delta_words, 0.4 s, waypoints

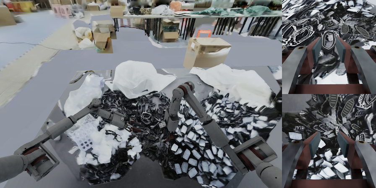R 148 670 414, -1 100 0, -20 0 98, 37. L -7 742 518, 87 48 -7, -8 -1 -100, 31. Base. Camera 785, 0 65 76, 100 -1 0

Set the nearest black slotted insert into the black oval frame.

R right 0 tipaway 0 close 1 L up 5 near 1 tipaway 0 close 8
